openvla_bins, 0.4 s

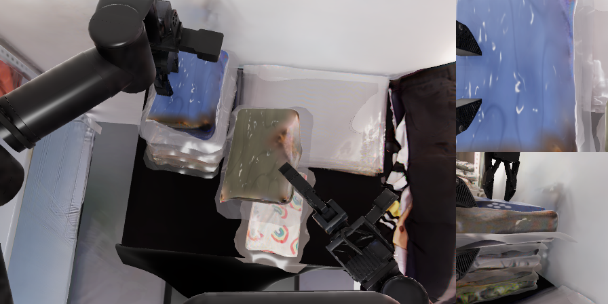R 133 44 795, -61 -69 39, 28 27 92, 42. L -137 -168 829, -1 24 97, -18 95 -24, 50. Camera 1044, 0 -24 -97

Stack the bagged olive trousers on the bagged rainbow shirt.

138 157 152 127 139 125 0 128 128 128 128 128 128 123
